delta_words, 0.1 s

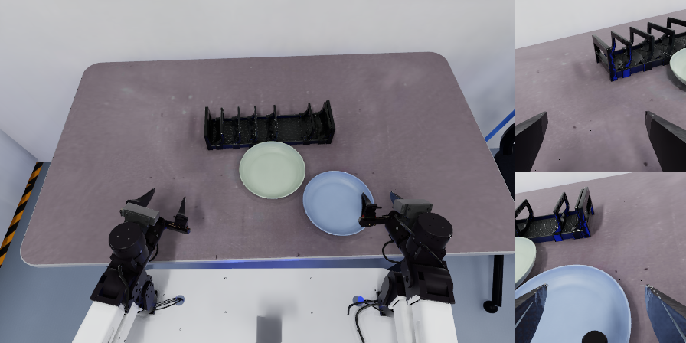R 287 701 319, -18 36 92, 97 21 11, 77. L -243 710 327, 21 25 95, 96 15 -25, 79. Camera 818, -2 87 49, 100 2 0

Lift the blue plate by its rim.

R right 2 down 4 near 2 tipnear 7 tipleft 3 close 7 L right 28 up 12 away 2 tipaway 2 cw 8 tipleft 8 close 5
